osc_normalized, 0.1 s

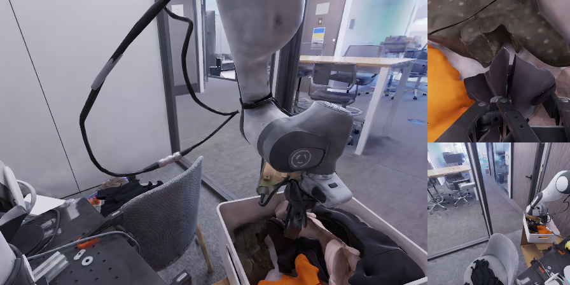R 518 -141 94, -4 14 -99, 93 37 1, 41. Camera 96 -289 545, 65 63 -42, 68 -73 -3

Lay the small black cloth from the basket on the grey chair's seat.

[0.004, -0.003, 0.155, -0.004, -0.004, 0.014, 0.98]
